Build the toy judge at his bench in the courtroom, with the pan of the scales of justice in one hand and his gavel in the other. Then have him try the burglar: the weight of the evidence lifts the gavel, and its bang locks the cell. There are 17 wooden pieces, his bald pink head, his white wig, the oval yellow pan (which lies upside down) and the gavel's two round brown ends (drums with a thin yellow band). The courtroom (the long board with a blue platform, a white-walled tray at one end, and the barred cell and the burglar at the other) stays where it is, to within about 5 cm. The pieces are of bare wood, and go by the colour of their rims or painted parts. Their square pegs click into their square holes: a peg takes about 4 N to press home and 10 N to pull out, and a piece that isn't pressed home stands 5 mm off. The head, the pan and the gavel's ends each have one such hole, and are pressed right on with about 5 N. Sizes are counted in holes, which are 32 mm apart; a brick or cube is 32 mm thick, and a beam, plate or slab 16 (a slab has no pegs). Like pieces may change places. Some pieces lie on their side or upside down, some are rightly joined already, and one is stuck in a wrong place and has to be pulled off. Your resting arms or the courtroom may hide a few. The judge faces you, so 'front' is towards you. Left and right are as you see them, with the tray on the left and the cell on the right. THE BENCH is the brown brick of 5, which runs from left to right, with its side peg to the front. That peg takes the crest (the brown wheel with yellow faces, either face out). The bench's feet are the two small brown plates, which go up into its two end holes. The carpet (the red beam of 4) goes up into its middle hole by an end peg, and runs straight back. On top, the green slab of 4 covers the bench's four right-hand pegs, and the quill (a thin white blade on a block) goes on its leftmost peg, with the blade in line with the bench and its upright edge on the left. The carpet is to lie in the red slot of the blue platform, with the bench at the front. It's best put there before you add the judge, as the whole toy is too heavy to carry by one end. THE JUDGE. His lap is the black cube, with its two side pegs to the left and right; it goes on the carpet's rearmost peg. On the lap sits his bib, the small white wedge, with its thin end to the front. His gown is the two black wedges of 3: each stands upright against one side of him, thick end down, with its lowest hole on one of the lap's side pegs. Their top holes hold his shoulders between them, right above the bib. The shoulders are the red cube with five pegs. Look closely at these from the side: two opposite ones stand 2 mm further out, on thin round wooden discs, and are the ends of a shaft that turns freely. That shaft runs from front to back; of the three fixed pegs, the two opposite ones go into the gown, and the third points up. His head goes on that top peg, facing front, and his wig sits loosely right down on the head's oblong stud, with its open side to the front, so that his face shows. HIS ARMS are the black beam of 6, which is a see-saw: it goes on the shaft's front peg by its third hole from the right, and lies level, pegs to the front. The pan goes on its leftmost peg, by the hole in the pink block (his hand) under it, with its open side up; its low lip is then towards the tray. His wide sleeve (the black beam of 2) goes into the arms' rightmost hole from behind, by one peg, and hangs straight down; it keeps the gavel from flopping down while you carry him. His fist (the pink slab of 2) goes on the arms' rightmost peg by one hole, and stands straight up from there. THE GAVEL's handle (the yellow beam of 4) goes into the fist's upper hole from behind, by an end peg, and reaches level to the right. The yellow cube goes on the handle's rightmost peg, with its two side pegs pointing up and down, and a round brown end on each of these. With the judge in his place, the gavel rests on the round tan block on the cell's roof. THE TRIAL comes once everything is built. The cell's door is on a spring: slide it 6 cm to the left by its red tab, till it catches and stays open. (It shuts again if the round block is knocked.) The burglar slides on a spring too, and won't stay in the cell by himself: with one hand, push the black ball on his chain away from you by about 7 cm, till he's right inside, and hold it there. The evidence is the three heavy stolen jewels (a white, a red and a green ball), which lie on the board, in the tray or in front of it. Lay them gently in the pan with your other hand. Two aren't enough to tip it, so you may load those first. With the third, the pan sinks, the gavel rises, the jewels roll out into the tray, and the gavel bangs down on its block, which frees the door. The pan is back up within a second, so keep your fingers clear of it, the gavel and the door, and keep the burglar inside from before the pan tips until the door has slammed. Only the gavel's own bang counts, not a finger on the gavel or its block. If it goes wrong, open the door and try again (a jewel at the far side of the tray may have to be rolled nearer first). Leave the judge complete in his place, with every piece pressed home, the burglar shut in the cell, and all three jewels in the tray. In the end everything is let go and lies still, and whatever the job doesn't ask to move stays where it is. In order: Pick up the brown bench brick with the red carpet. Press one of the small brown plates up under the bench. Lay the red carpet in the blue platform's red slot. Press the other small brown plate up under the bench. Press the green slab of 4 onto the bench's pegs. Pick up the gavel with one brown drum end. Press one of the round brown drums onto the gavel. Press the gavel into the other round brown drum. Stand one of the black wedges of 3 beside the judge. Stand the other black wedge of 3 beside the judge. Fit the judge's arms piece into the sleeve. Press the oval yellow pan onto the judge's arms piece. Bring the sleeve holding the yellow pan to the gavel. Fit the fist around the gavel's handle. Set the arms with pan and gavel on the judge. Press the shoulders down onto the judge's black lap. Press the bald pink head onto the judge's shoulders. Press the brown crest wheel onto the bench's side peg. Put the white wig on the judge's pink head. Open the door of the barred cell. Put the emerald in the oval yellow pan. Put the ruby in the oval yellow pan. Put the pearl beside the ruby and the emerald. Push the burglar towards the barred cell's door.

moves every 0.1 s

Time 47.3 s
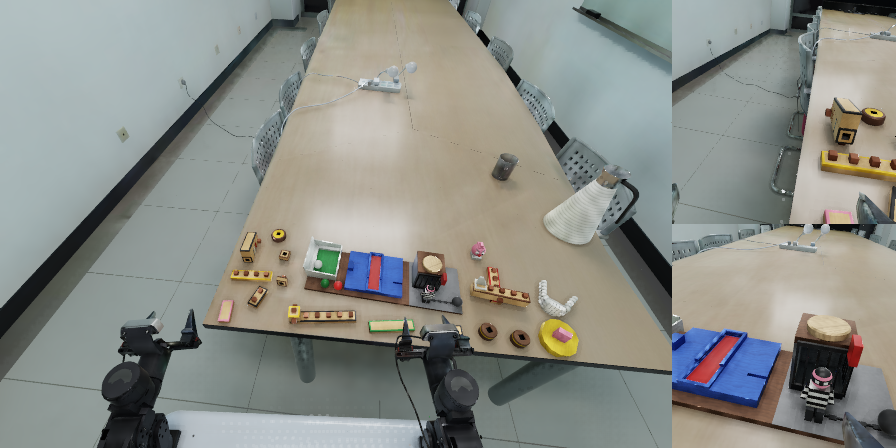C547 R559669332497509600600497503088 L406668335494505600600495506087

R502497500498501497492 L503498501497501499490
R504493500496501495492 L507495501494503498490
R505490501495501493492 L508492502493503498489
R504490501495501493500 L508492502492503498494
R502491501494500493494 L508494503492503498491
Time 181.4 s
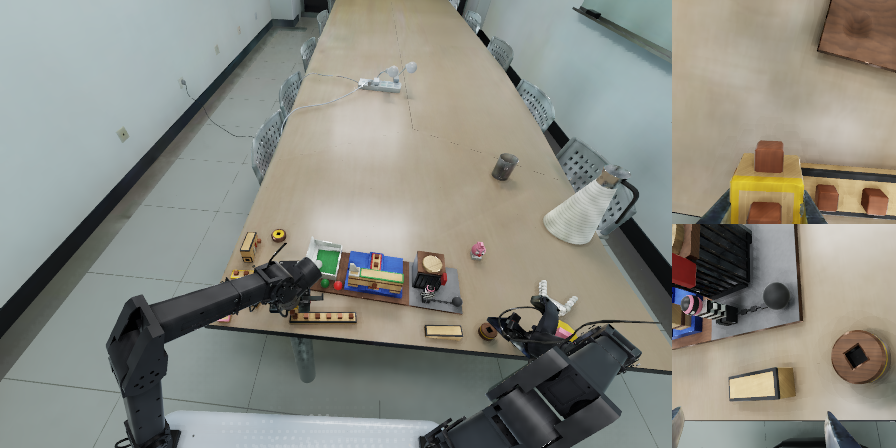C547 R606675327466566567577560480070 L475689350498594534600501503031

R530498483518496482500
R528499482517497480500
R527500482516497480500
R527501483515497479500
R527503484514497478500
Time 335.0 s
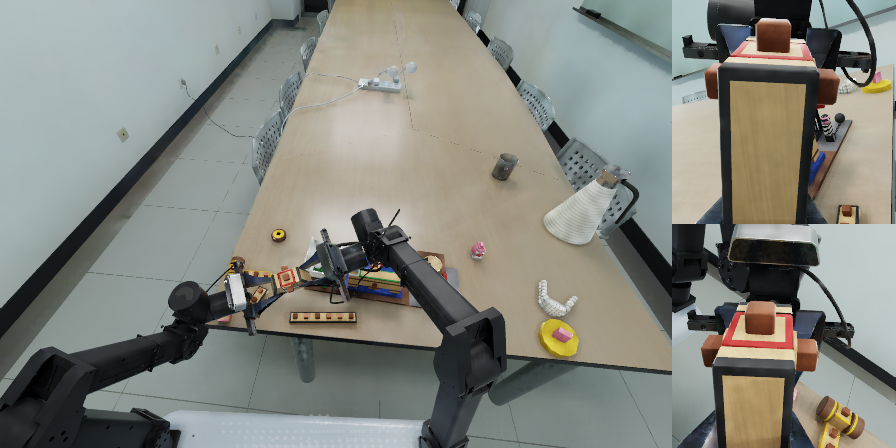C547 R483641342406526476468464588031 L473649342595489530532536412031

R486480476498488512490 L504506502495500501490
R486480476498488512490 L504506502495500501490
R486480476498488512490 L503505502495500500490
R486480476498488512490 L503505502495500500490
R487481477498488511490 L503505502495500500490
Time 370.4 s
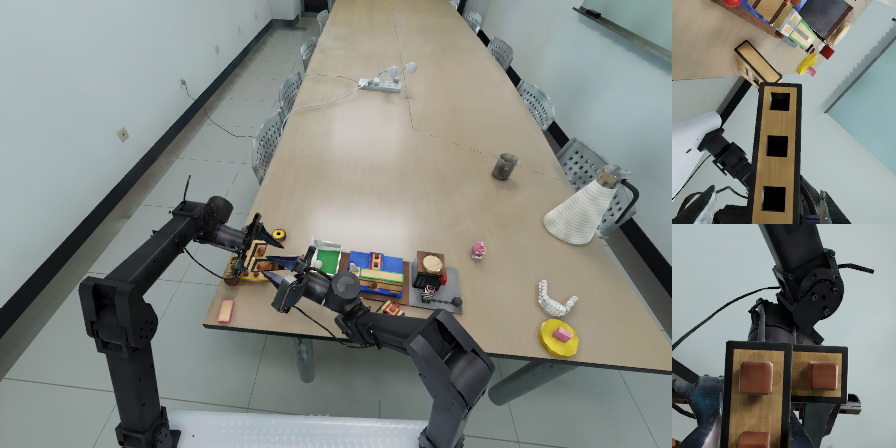C547 R464639350409479536539424553031 L468652364590542490541425552051

L502497496
L502497496
L501497497
L501497497
L502497496
L502497496
L502497497
L502497497
L502498497
L501497497
L502497497
L502497496
L509499495498501496500
L516501493497501495500
L514498494498501495500
L513495494499501496500
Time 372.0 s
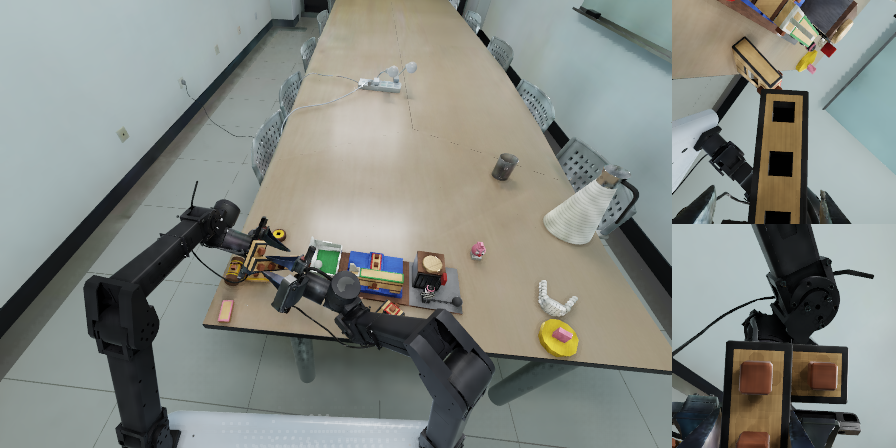C547 R464639350409479536539424553031 L472654363591540489539425553051

L512496495499500497500
L511498495
L510497495
L508497496
L508498496
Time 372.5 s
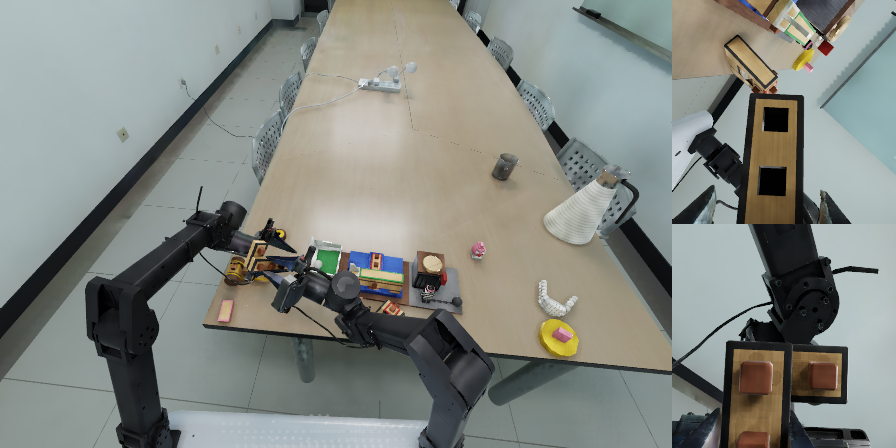C547 R464639350409479536539424553031 L477655363592539489538424553051

L506498496
L506498496
L506498496
L505498496
L503498497
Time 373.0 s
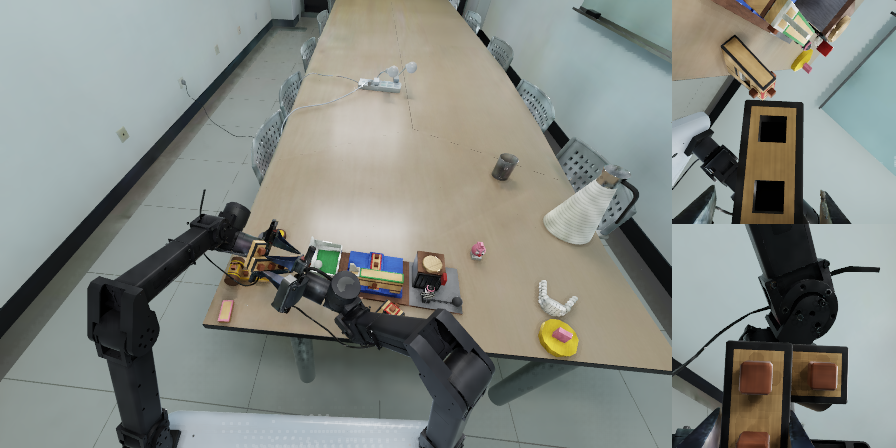C547 R464639350409479536539424553031 L479656362592538489538424553051

L501498497
L500498497
L500498497
L501497496
L501497496
L500497497
L500497497
L500497497
L500497496
L500497496
L501497496
L501497496
L500497497
L500497497
L500497497
L500497497
L501497496
L501497496
L500497497
L500497497
L500497496
L500497497
L500497497
L501497496
L501497496
L500497497499501499460
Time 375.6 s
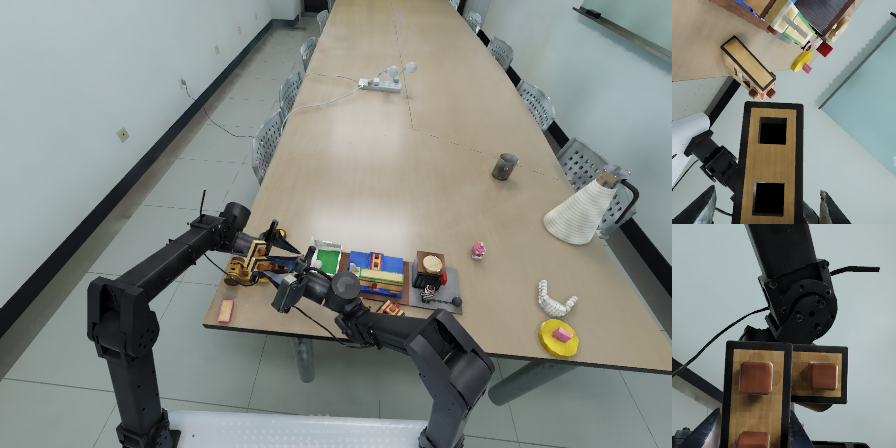C547 R464639350409479536539424553031 L479656363592538489538424553051

L500497497500501499460
L501497496499501499462
L501498496499501499469
L501497497499501499469
L500498497499501499469
L500498496
L501498496
L501498496
L501498496
L501498496
L501498496
L500498497
L500498497
L500498497
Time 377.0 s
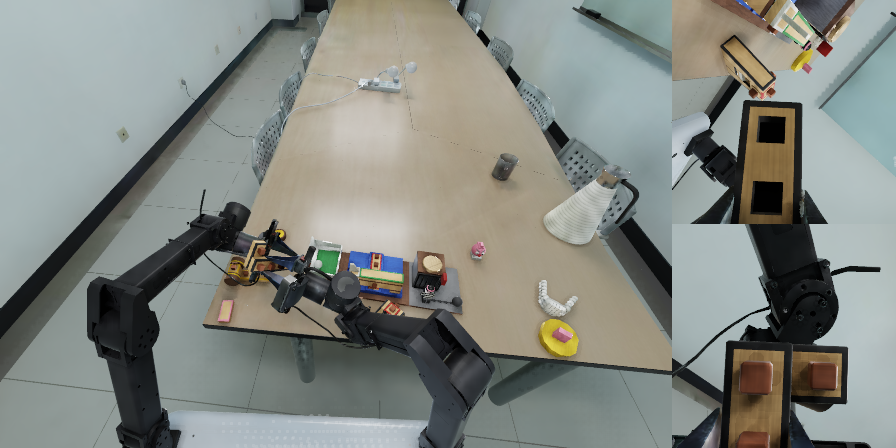C547 R464639350409479536539424553031 L479655362592538489538424553031

L500498497
L500498497
L501498497
L501498497
L500498498
L500498498
L500498497
L501498498
L501498498
L500498498
L501498498
L501498498
L501498498
L500498498
L500498498
L501498498
R500500500500500500522 L501498498
R500500500500500500522 L500498498
R500500500500500500518 L500498498
hold
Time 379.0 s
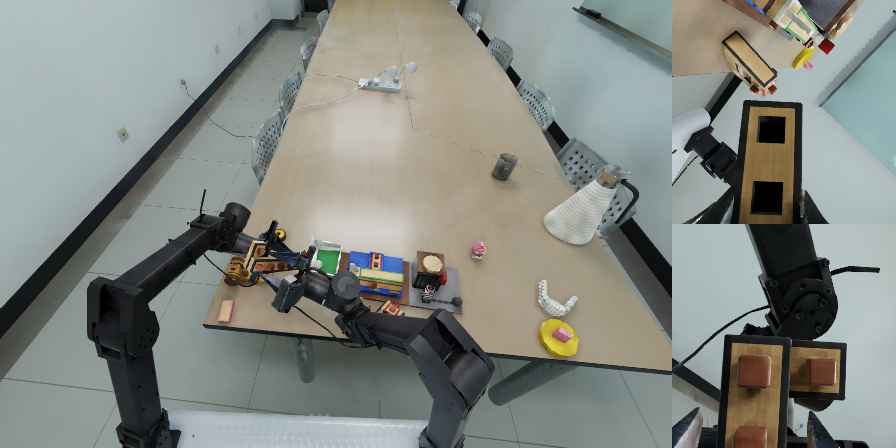C547 R464639351409479537539424553051 L479655362592538488538425554031

L501498500
L501498500
L501498501
L501498501
L500498501
L500498501
L500498501
L501498500
L501498500
L500498501
L500498501
L500498501
L501498501
L501498500
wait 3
L500498501
hold
R511503496
R522506492
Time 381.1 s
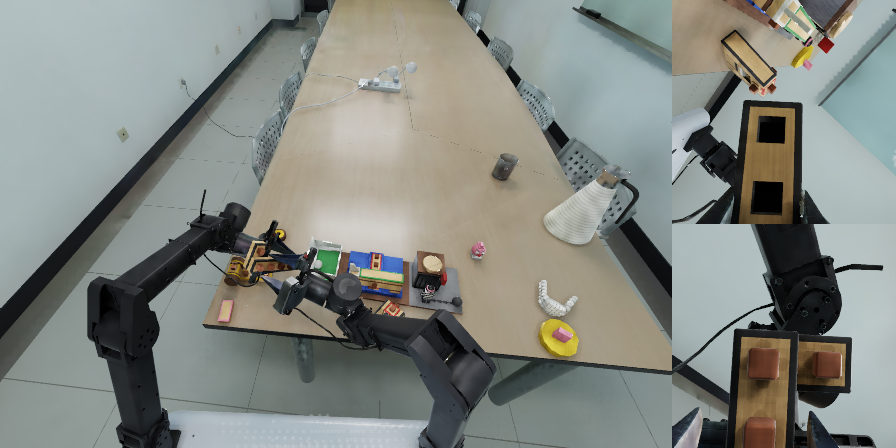C547 R466641349409480537538425554051 L479655362592538488538425554031

R531505488501500500506
R535503487501500501506
R525502489
R523503505498503500500
R525505518496506499500
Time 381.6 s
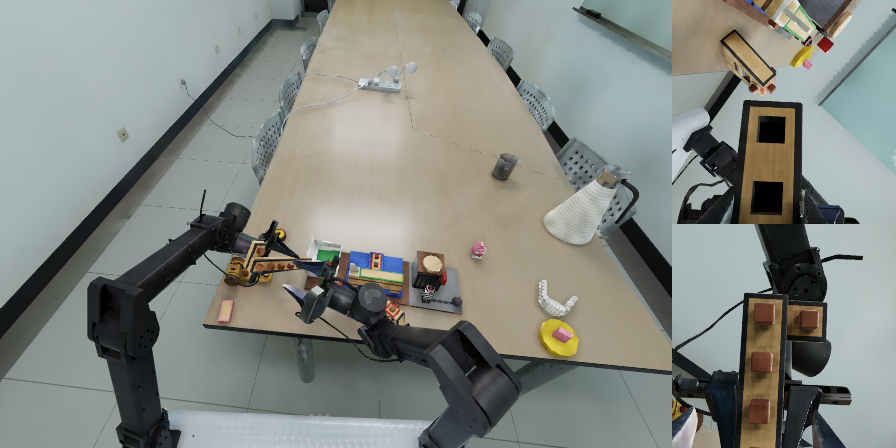C547 R479643347410481539539425553057 L479655362592537488538425554031

R527507524494508498500
R525509526492509498500
R525508527491509498500
R524508528492509498500
R526506528492510499500
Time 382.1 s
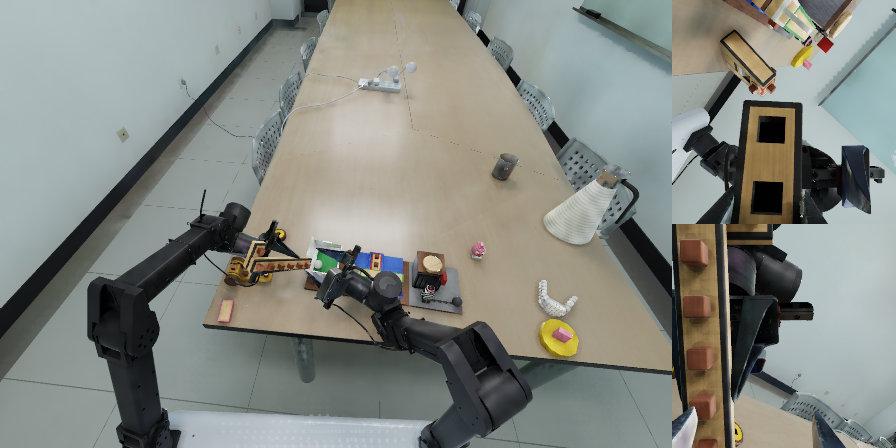C547 R491646360416489553544429555057 L479655362592537488538425554031

R527507528492510499500
R529507529491511499500
R530507527491511499500
R531508526491511499500
R532507525492510499500
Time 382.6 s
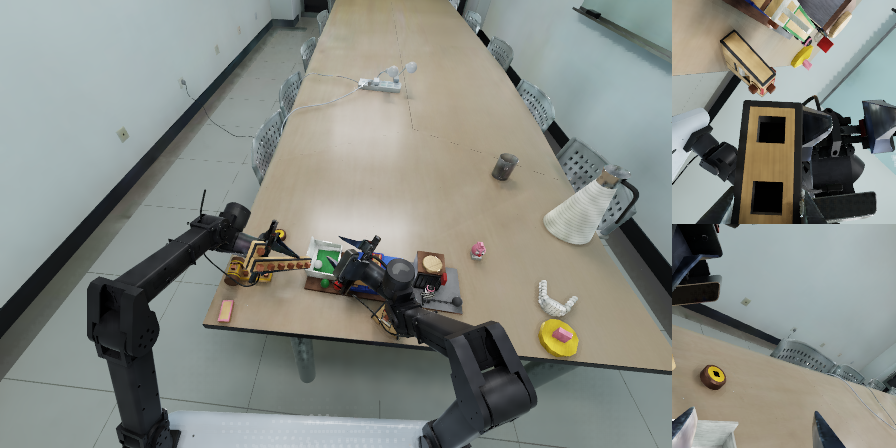C547 R505650372426498567552435555057 L479655362592537488538424554031

R522504517494507500500
R523505515494507500500
R528507517493509500500
R535507521492511500500
R524505514494508500500
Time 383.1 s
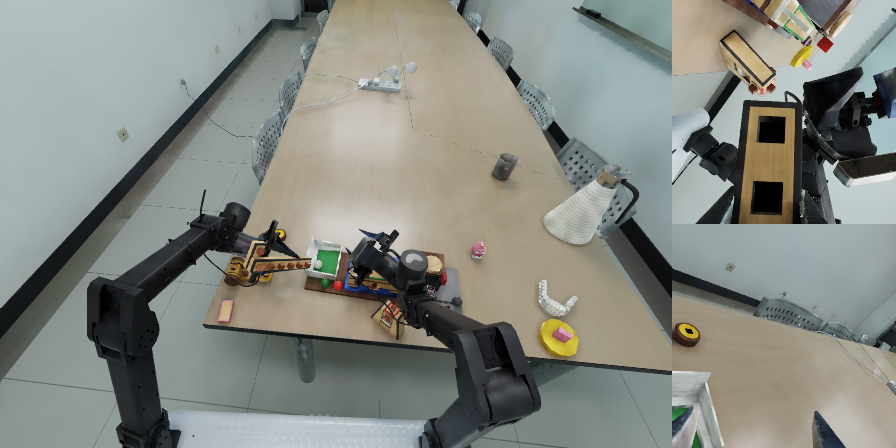C547 R518653380436505577560440554057 L479655362592537488538424554031

R525505512494507500500
R530506513493508500500
R537506516492511501500
R525504511494508501500
R526504509494508501500
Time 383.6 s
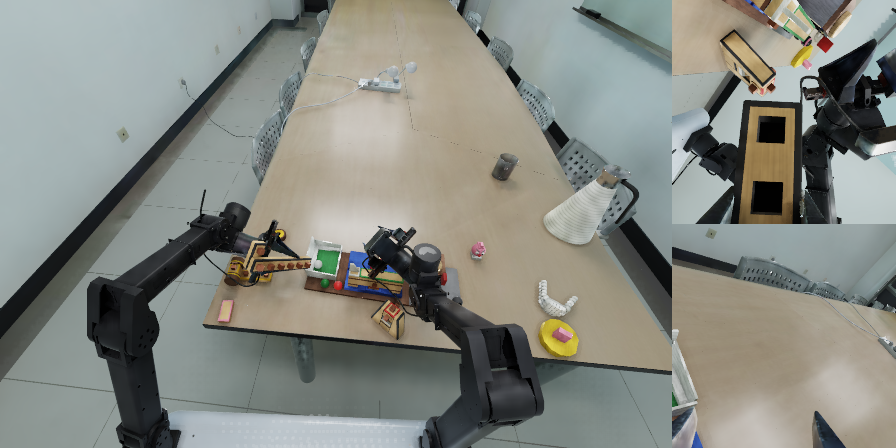C547 R531655386447513583566446551057 L479655362592537488538424554031

R532505510493509501500
R539506511492511501500
R527504507494507501500
R527505505494507501500
R532505505494509502500
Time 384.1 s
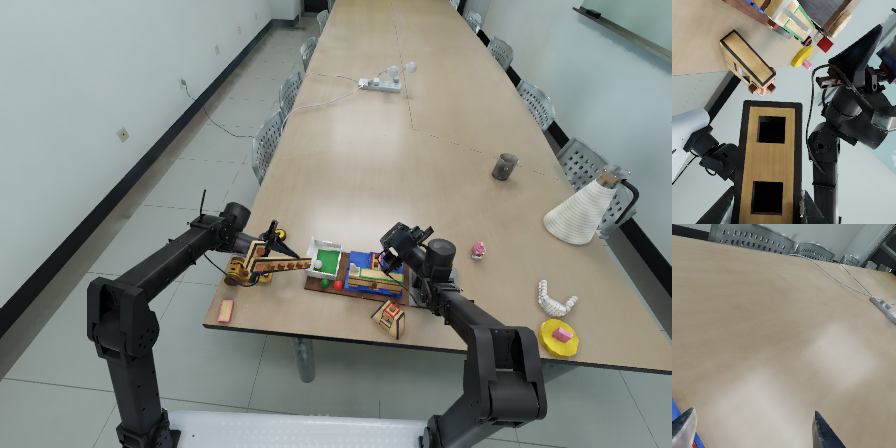C547 R545658390458521588574451547057 L479655362592537488538424554031

R539506506493511502500
R528504505494508501500
R527504502494507501500
R533506501493509502500
R541507501492511503500
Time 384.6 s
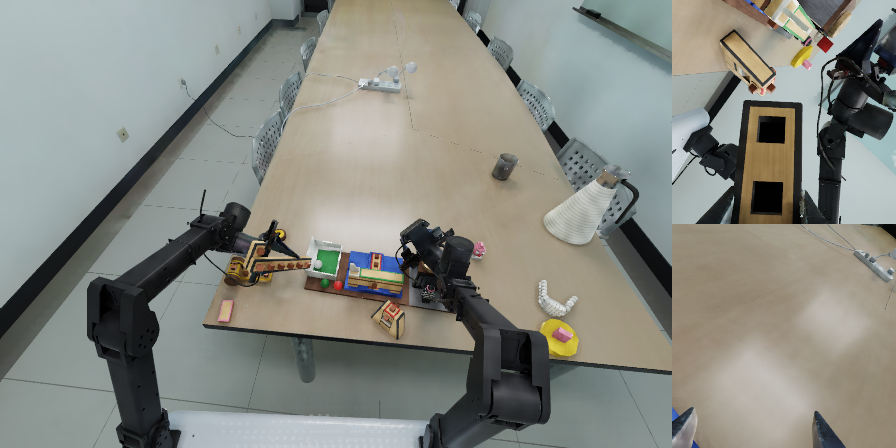C547 R561660391471530591581457540057 L479655362592537488538424554031

R528504501495508502500
R526505498494508502500
R532507497493509502500
R541507496492511503500
R529504497495508502500
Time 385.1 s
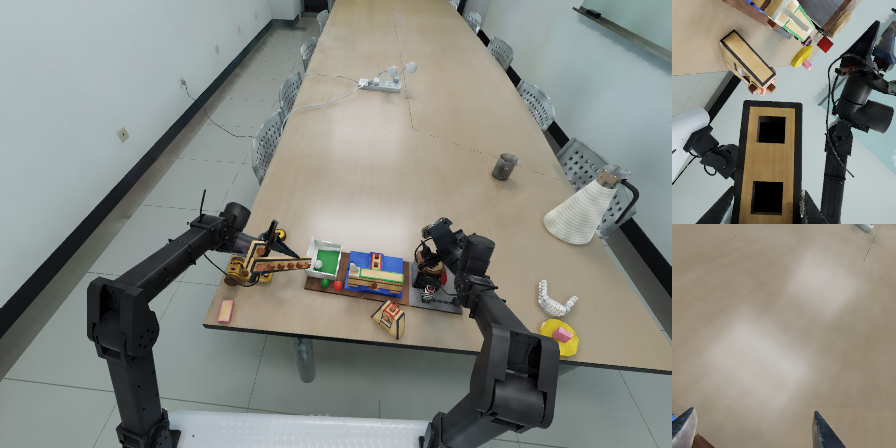C547 R576662390483537591588463531057 L479655362592537488538424554031

R527505495494508502500
R531506493494509503500
R540507491493512504500
R528505493494508503500
R526505491494508503500
